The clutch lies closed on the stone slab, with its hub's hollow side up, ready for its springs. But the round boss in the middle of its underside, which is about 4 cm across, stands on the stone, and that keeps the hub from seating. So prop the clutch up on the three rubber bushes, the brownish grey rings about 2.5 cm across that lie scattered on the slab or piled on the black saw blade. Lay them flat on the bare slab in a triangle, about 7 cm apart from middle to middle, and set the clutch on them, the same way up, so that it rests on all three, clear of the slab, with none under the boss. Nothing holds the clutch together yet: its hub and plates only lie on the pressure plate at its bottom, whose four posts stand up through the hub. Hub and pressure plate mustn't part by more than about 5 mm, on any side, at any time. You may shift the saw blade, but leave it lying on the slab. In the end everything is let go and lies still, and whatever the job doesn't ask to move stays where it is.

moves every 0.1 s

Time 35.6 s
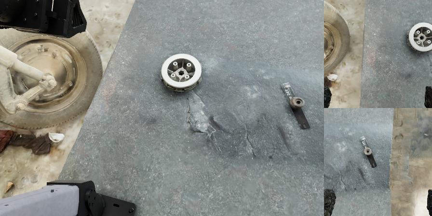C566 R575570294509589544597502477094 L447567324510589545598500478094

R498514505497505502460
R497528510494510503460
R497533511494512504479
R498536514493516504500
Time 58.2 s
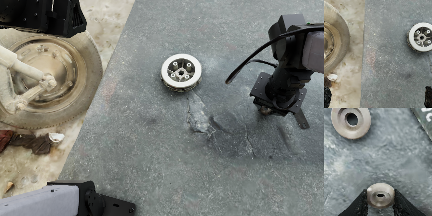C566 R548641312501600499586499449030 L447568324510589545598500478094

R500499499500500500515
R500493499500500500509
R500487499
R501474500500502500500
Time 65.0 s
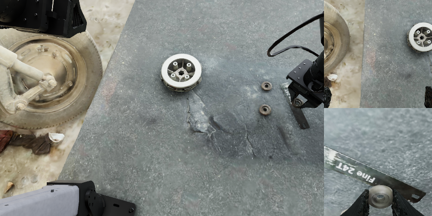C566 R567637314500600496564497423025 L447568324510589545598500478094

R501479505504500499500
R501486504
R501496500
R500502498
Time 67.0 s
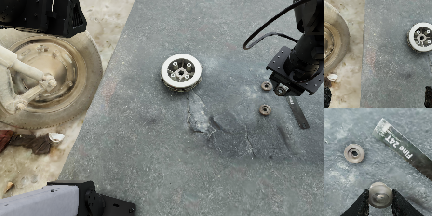C566 R554629320500600502576501435025 L447568324510589545598500478094

R464507510498485500500
R462511509497483500500
R464513509497484499500
R467513508498485499500
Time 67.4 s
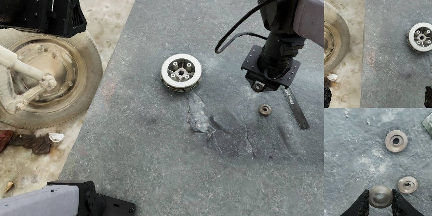C566 R541631323500600501586500449025 L447568324510589545598500478094

R478511505498490499500
R486512504498492499500
R490515505499492500500
R493515504499493500500
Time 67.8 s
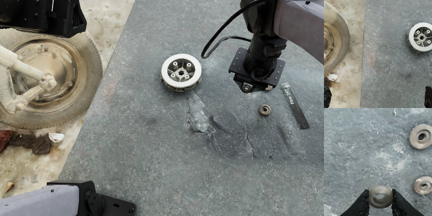C566 R536633323500600500589500455025 L447568324510589545598500478094

R494517504499494500500
R495519505500495500500
R496521505500496500500
R497522504500497500500
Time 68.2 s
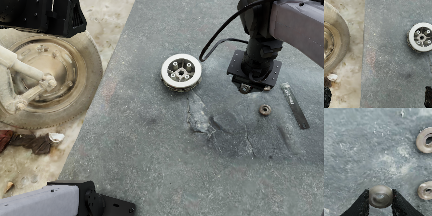C566 R536635324500600500591500458025 L447568324510589545598500478094

R497522502500497500500
R497523500499497500500
R497524500499496500500
R497522500499497500500
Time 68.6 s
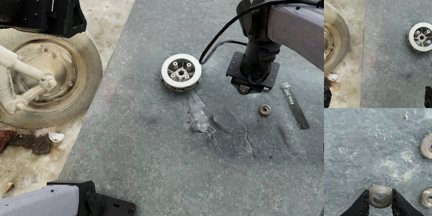C566 R536637325500600500591500459025 L447568324510589545598500478094

R497519500499497500500
R497516500
R497515500
R497515499
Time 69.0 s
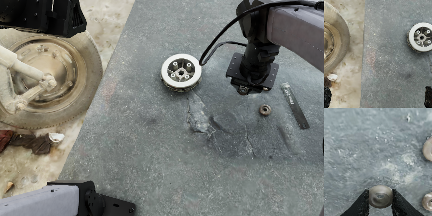C566 R536638325500600501591500459025 L447568324510589545598500478094

R497515499
R497513498
R498508499
R499502501
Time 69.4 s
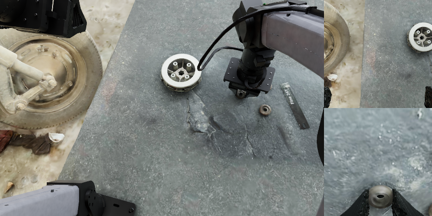C566 R535642324501600499592499461025 L447568324510589545598500478094

hold
hold
hold
hold
R500499499500500500517
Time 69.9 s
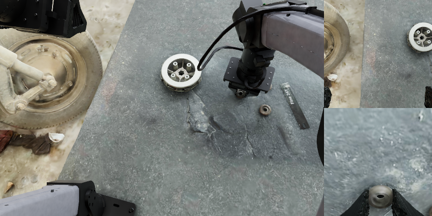C566 R535642325501600500592499461028 L447568324510589545598500478094

R500498499500500500517
R500493499500500500511
R500487499
R500473499500494500500
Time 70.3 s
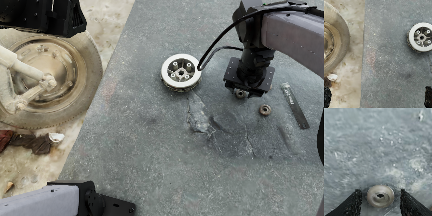C566 R535642324501600499592499462041 L447568324510589545598500478094

R500459500500489500500
R495455503501486500500
R492457503502485500500
R481465503501481500466
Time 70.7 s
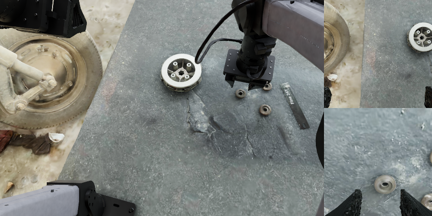C566 R533635327500600500596500474033 L447568324510589545598500478094

R473469506501478500466
R466475511502475500483
R464486512500474499500
R465497509497473498500
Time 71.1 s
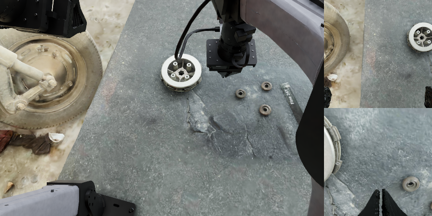C566 R521628332499600504600501499006 L447568324510589545598500478094

R466499509497473498500
R467496510498473498500
R467493511499473498500
R469493510499475498500
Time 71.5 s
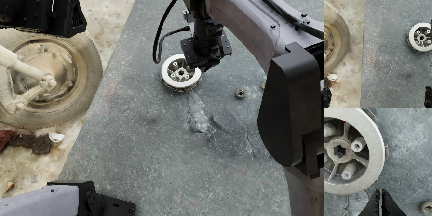C566 R508629338498600505597500526006 L447568324510589545598500478094

R474495506498477498500
R481496503498481498500
R491496499497487498500
R493496498498490498500
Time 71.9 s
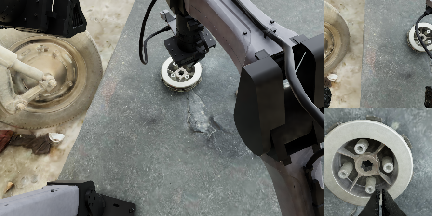C566 R501629340498600505590500543006 L447568324510589545598500478094

R493495499498491498500
R491496500498491498500
R491496500498492498500
R494497498498493498500
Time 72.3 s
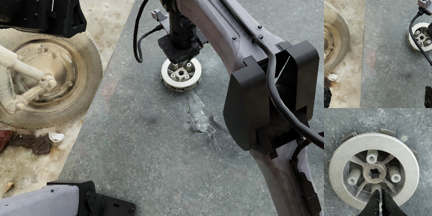C566 R497629342497600505586500550006 L447568324510589545598500478094

R496497496498493498500
R496497497498493498500
R496496498498494498500
R498497497498496498500
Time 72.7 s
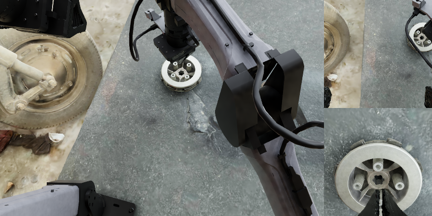C566 R494628344497600506583499556006 L447568324510589545598500478094

R502498493497498497500
R505498491497499497500
R504497494
R504497496
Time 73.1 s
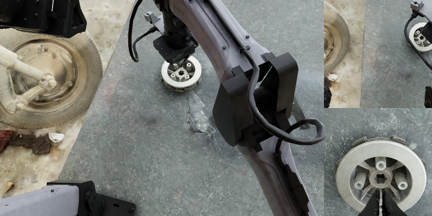C566 R495630343498600503582500557006 L447568324510589545598500478094

R503495497
R502493498
R502493498
R502494498
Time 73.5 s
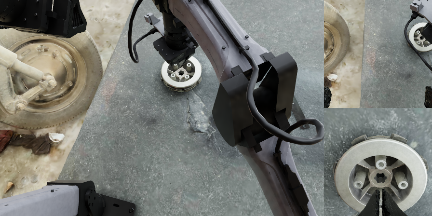C566 R495630342499600503582499557006 L447568324510589545598500478094

R502494499
R502494499
R501492500
R500492500
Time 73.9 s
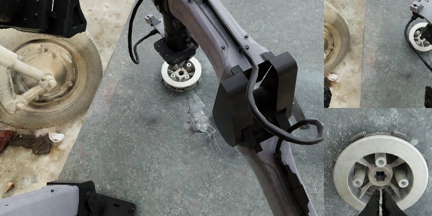C566 R495630342500600502582499557006 L447568324510589545598500478094

R500493501
R500495501
hold
hold
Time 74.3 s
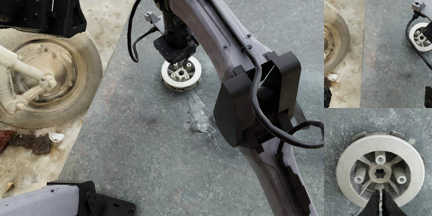C566 R495628342499600503582499557006 L447568324510589545598500478094

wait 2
R500512501498500500500
R500523500496500499500
R500530500496500499500
R500536500496500499500
R499535501497500499500
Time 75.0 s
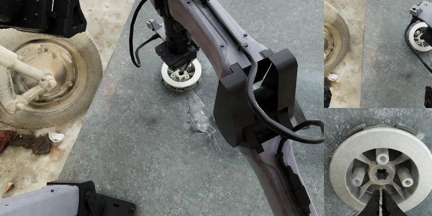C566 R497634339502600498582500557006 L447568324510589545598500478094

R497522507
R495511510504500502518
R495509509503500502518
R496507507502500502510
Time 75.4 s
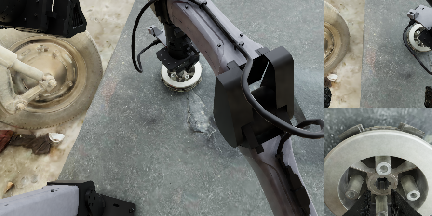C566 R496637340502600497582500557023 L447568324510589545598500478094

R496503507503500502500
R496503507503500502500
R496504507502500502500
R497503505502500502506
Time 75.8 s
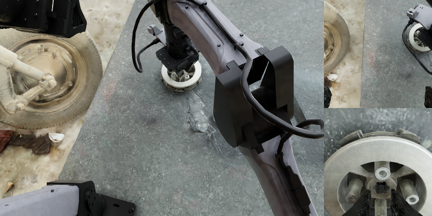C566 R496637341501600499582499557025 L447568324510589545598500478094

R498502503501500501506
R498502502
hold
hold
hold
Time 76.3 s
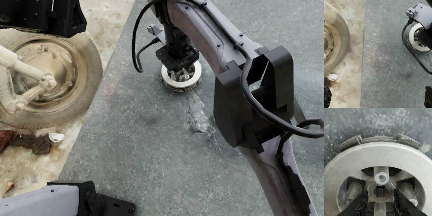C566 R496638341501600500582499557029 L447568324510589545598500478094

R500500500500500500516
R500500500500500500516
R500499500500500500512
R500499500500500500512
R500494500500500500512
R500489500500500500512
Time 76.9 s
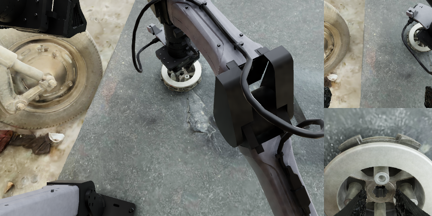C566 R495637342501600501582499557032 L447568324510589545598500478094

R501480498499500500512
R503477494498500500512
R505486490496500499512
R507496486494500497512
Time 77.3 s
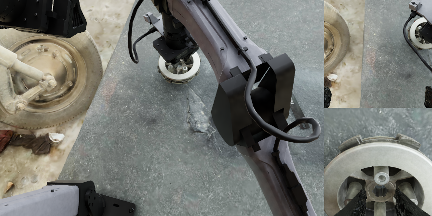C566 R495630343499600504582499557032 L447568324510589545598500478094

R506500488494500497512
R504500493496500498512
R503501495497501499512
R504503493496501498512
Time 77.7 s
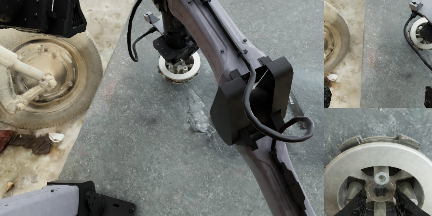C566 R495630343499600504582499557032 L447568324510589545598500478094

R505503491495500498512
R505502491496500498512
R505501491496500498512
R504499490496500498512
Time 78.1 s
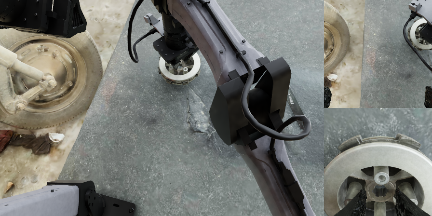C566 R495631343499600503582499557032 L447568324510589545598500478094

R504499491496500498512
R504498492497500498512
R504498492497500498512
R517497487497500498512
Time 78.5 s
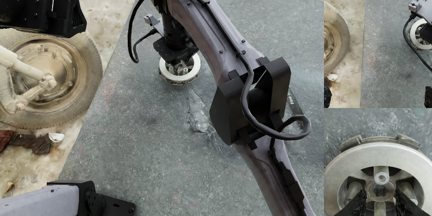C566 R495632342500600501582499557032 L447568324510589545598500478094

R530496483497500499512
R537489485501500501512
R533475512515500507512
R527476528521500509512
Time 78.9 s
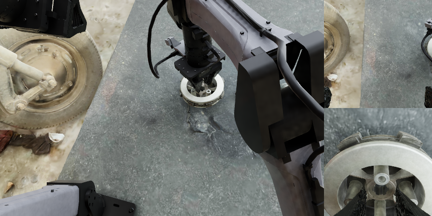C566 R511633326508598481583504556032 L447568324510589545598500478094

R526482529522499509512
R526487525520498508512
R528490521519497507512
R530488521519497506512
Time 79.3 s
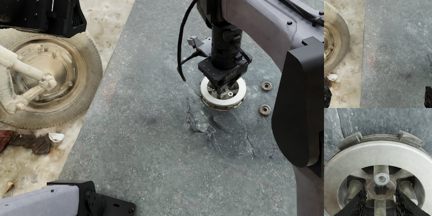C566 R523631322506598483583505555032 L447568324510589545598500478094

R531487523520497506512
R533487522520497505512
R520489526519497505512
R522491525518497504512
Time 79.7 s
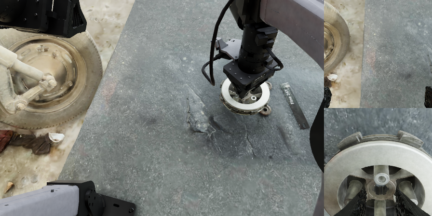C566 R535629318503599484583506555032 L447568324510589545598500478094

R523493525518497504512
R526495521518497503512
R521493523518498503512
R515497527518498502512
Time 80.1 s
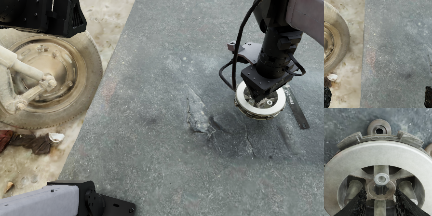C566 R543629315502599484583507555032 L447568324510589545598500478094

R510501530518498502512
R506507530518498502512
R503509531518498501512
R501507533518499501512
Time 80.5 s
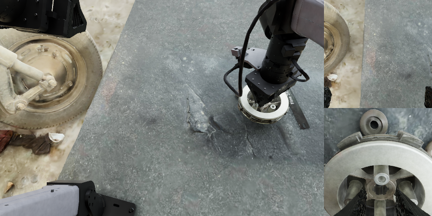C566 R545633314502599484582508556032 L447568324510589545598500478094

R500504535519499501512
R500504535518499501512
R500505533517499501512
R500506532517499501512
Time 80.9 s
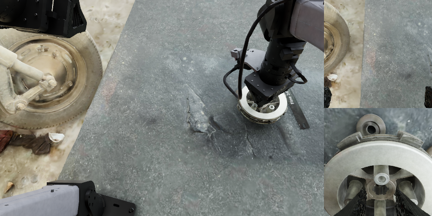C566 R545635314502599485582507557032 L447568324510589545598500478094

R500506532517500501512
R500504532516500501512
R500504531516500501512
R500504531516500501512
R500504531516500501512
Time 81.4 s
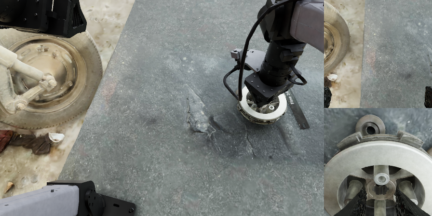C566 R545635314502599487582506557032 L447568324510589545598500478094

R500504532515500501512
R500504532515500501512
R500503531514500501512
R500503531514500501512
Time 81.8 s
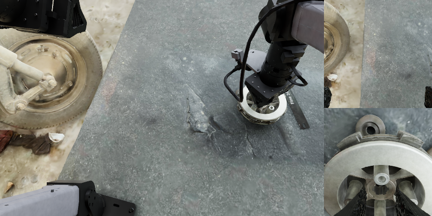C566 R545635314501599487582506557032 L447568324510589545598500478094

R500503530513500500512
R500503530513500500512
R500503529513500500512
R499502529513500500512
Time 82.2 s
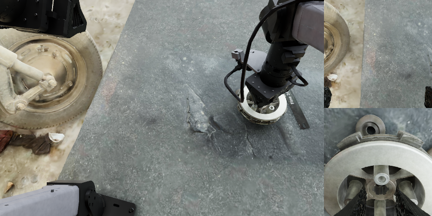C566 R545635314501599488581506558032 L447568324510589545598500478094

R499502529513501500512
R499502529512501500512
R499502529512501500512
R499502529512501500512
R499502529512501500512
R499502529512501500512
R498502529512501500512
R498502528512501501512
R500500500500500500512
R500500500500500500512
R500500501500500500512
R500500501500500500512
R500493501500500500512
R500487501500500500512
R500481504502500500512
R499475508504500500512
R499474512505500500512
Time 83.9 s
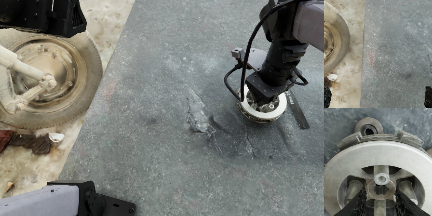C566 R545635316501599490581505558032 L447568324510589545598500478094

R498474513506500500512
R498477510505500500512
R498479507504500500512
R497480507504500500512
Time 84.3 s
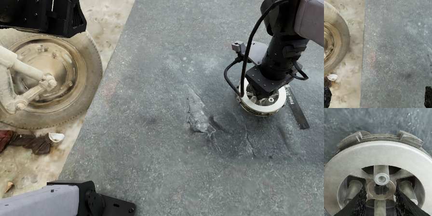C566 R545633319500600494581503558032 L447568324510589545598500478094

R497480509505501500512
R497480510506501500512
R497480509505501500512
R497480507504501500512
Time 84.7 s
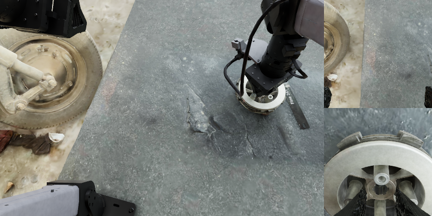C566 R545633321500600497581501558032 L447568324510589545598500478094

R497480504503501500512
R497480503503501500512
R497481502502501500512
R498481502502501500512
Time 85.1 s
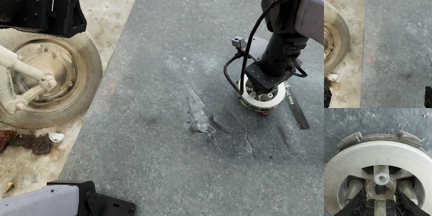C566 R545632323500600499582500558032 L447568324510589545598500478094

R498482501502501500512
R499486497500501500512
R500492493499500500512
R500497494498500500512
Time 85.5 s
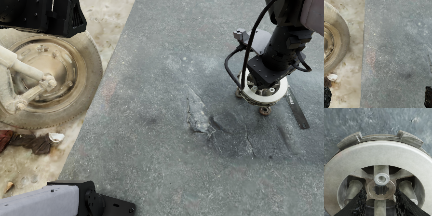C566 R545628323500600501582499557032 L447568324510589545598500478094

R500501496498500500512
R500502498499500500512
R500502499499499500512
R500502500500499500512
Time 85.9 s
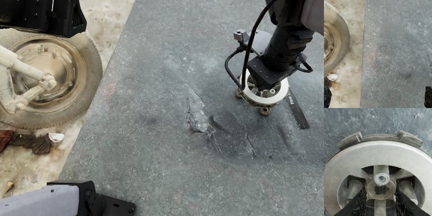C566 R545627322500600500582500557032 L447568324510589545598500478094

R499502500500499500512
R500502501500500500512
R500502501500500500512
R500502500500500500512
R500502500500499500512
R500502500500499500512
R500502500500500500512
R500502500500500500512
R500509500500499500512
R500514500500499500512
R500518499500499500512
R500519499499500500512
R500515501500500500512
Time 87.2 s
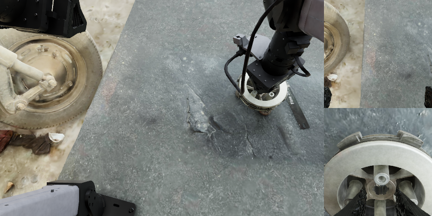C566 R545630322500600500582500557032 L447568324510589545598500478094

R499515502500499500512
R499517501500499500512
R500519500499499500512
R500518499498499500512
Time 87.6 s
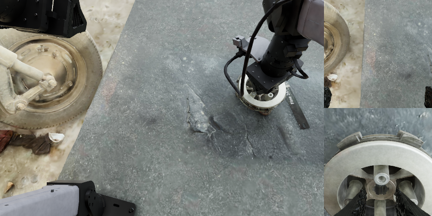C566 R545632322500600501582499557032 L447568324510589545598500478094

R499517500499499500512
R499518500498499500512
R500518499498500500512
R499516499498500500512
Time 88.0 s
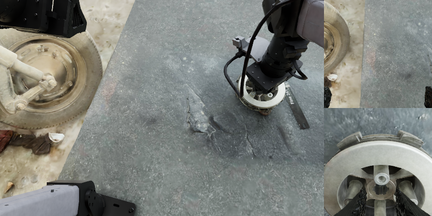C566 R545632323500600502582499557032 L447568324510589545598500478094

R499516498497499500512
R500515498497499500512
R499515498497499500512
R499515498497499500512
R499514498497499500512
